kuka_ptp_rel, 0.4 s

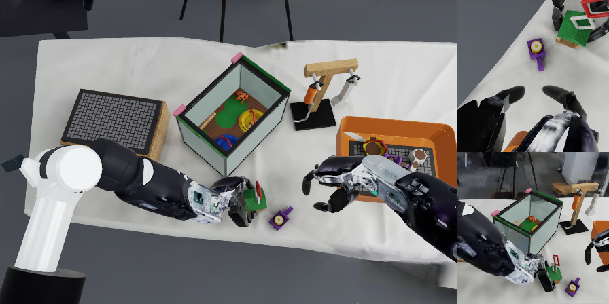R joints -65 -57 82 -85 -3 -11 30, 335 -169 64, -30 33 -90, 79 62 -4, 24, tips 20 3 148, 13 50 146, 0 30 93, -13 21 91, -33 33 92. L joints -99 20 -125 -94 107 14 40, 329 -51 15, 14 -75 -64, 98 19 -1, 39, tips 19 4 149, 29 66 138, 28 31 78, 40 30 74, 52 31 72. Camera 143 -19 770, 37 5 -93, 12 -99 0

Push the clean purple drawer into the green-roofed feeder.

R: PTP_REL {A1 0.31, A2 4.11, A3 0.62, A4 2.66, A5 1.73, A6 -4.51, A7 -1.09}
R: GRIP(29.9)
L: GRIP(21.9)
